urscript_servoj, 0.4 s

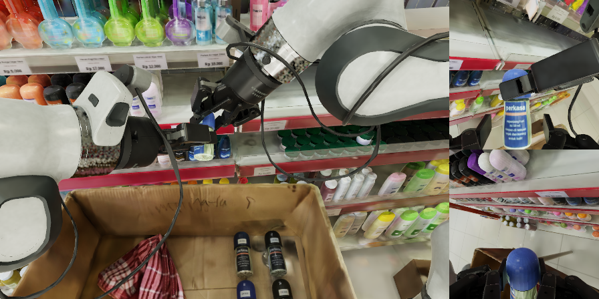R joints 84 -34 -26 -136 -3 141 47, 286 -22 474, 14 61 -78, 24 -79 -57, 41. L joints -27 -42 -43 -150 -43 171 -27, 244 -15 466, 55 -66 -52, -36 -74 56, 68. Camera -120 -45 792, 72 -3 -69, -4 -100 0
servoj([1.4713, -0.5994, -0.4571, -2.3683, -0.0488, 2.4620, 0.8243]) # right
rq_move(138) # right
servoj([-0.4667, -0.7386, -0.7443, -2.6191, -0.7530, 2.9896, -0.4708]) # left
rq_move(62) # left

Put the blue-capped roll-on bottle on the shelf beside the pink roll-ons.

servoj([1.3733, -0.5850, -0.3576, -2.3923, -0.1598, 2.5316, 0.8830]) # right
rq_move(251) # right
servoj([-0.5883, -1.1274, -0.5112, -2.7953, -0.7264, 2.7200, -0.4183]) # left
rq_move(64) # left
